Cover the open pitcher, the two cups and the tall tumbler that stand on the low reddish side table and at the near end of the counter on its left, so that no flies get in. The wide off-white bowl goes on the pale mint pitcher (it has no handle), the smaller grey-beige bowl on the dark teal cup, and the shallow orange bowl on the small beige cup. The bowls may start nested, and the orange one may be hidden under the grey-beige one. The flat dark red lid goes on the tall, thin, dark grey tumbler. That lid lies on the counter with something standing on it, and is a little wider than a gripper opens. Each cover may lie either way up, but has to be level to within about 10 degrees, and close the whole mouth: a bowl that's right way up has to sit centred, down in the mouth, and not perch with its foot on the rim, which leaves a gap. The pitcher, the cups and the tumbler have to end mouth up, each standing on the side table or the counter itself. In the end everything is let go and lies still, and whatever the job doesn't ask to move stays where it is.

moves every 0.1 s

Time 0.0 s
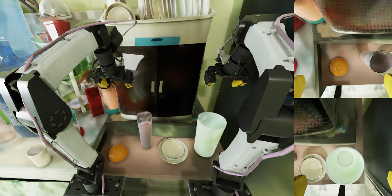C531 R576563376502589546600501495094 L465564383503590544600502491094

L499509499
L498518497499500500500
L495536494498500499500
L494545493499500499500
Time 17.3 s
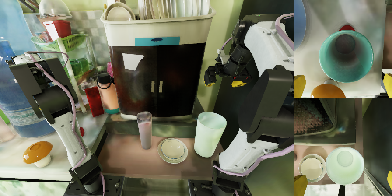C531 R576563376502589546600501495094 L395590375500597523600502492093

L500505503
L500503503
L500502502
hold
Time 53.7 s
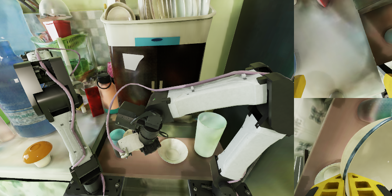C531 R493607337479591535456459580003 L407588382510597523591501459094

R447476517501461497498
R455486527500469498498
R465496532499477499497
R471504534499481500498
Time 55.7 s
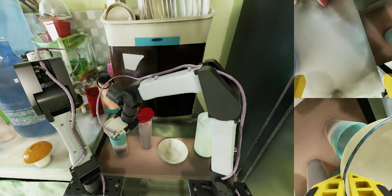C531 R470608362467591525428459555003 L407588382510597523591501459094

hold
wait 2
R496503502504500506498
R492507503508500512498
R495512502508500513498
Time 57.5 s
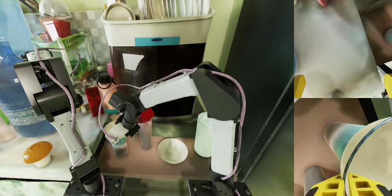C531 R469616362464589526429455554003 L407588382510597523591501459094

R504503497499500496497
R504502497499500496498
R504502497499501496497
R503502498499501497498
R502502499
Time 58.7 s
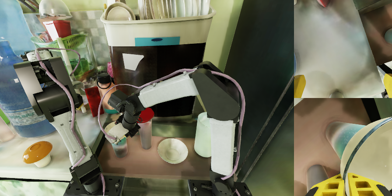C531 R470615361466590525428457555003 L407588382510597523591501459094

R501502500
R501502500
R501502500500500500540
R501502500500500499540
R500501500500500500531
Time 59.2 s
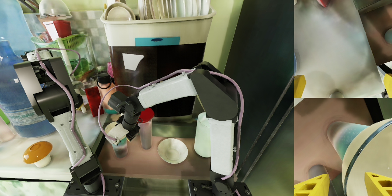C531 R470617361467591525427459555042 L407588382510597523591501459094

R500498500500500501506
R499496500
R499496501
R499496501
R499496501
R499496501
R499497501
R499497501
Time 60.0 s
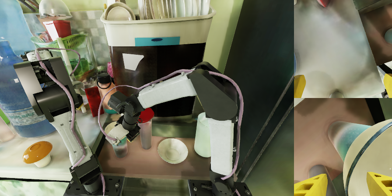C531 R470617361468591525427459555046 L407588382510597523591501459094

R499497501
R500497501
R500497500
R501498500
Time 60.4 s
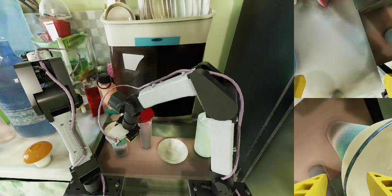C531 R470617361467591525428459555046 L407588382510597523591501459094

hold
hold
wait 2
R503491498
R507481496500501500500
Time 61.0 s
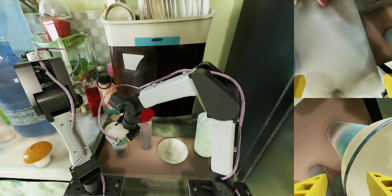C531 R470616361466591525428458555046 L407588382510597523591501459094

R519471490501509500500
R529464486503516501500
R535474484504522501500
R538490483504525500500
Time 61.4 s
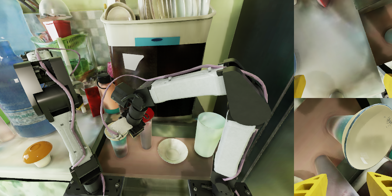C531 R477604357465588534438452562046 L407588382510597523591501459094

R541507484503530500500
R541514486504534501500
R543516484506537503500
R542515483508539505500
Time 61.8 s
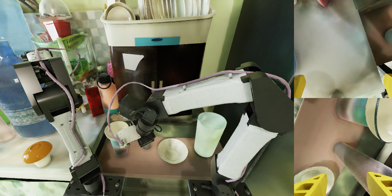C531 R490608350477586546460449576046 L407588382510597523591501459094

R537515485508537505500
R533515489507534505500
R534520490507536506500
R539525488508539506500
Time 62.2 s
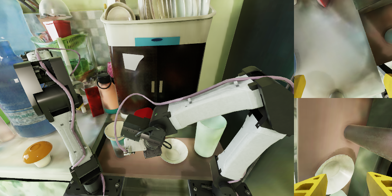C531 R499613344487583555484444581046 L407588382510597523591501459094

R541531487508537504500
R541534489507534502500
R537534494507529499500
R532530496507524498500
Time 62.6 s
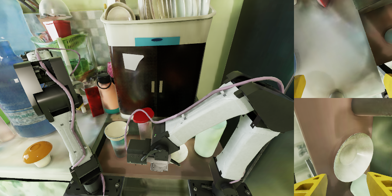C531 R512625339505580560514440579046 L407588382510597523591501459094

R527533499507521499500
R526538500507520499500
R521536505506513498500
R514529508505506497500
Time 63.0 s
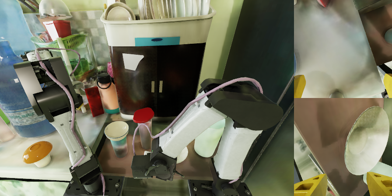C531 R519636338518578560525438574046 L407588382510597523591501459094

R505515508505502498500
R501507507504500498500
R501502505504500498500
R503500505503500497500
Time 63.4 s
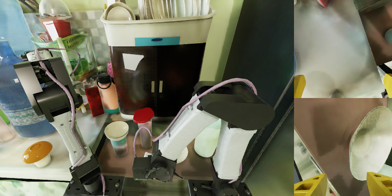C531 R519640339517578561528437573046 L407588382510597523591501459094

R505500504503500496500
R506500504503500495500
R506500503503499495500
R505500502502500496500
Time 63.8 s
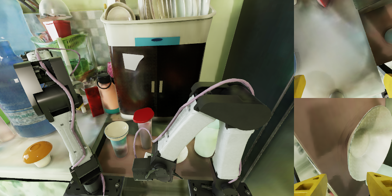C531 R520640339518576562526435572046 L407588382510597523591501459094

R503499501
R502499501
hold
hold
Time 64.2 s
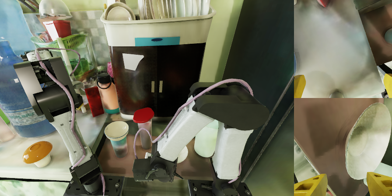C531 R521640340520575563525434571046 L407588382510597523591501459094

hold
hold
hold
hold
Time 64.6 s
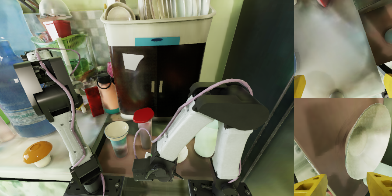C531 R521640340520575563525434571046 L407588382510597523591501459094

hold
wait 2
R500505504500499501500
R500509508
R500516514500498502500
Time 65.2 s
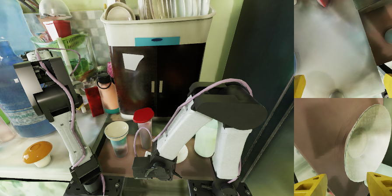C531 R521641341520575563527434570046 L407588382510597523591501459094

R501521517500496502500
R503522517500496501500
R502519515501496500500
R500514511501497501500
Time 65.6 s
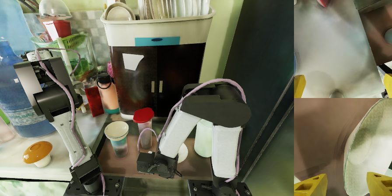C531 R524647346522576562526434571046 L407588382510597523591501459094

R500510508501497501500
R499506505501497501460
R499503502501497501460
R499502501500498500473
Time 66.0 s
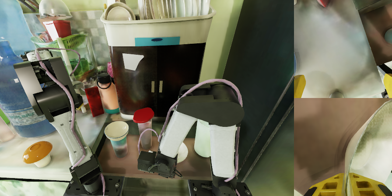C531 R523649348521575563526434571005 L407588382510597523591501459094

R501502500500498500495
R500502500500498500495
R500502500500498500495
R502491501
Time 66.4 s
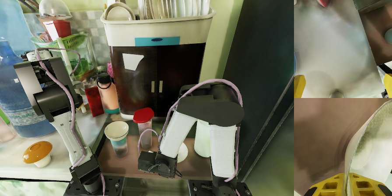C531 R524649348520575563525434571005 L407588382510597523591501459094

R504480502499499499495
R503471504
R501466505500500500495
R500475504
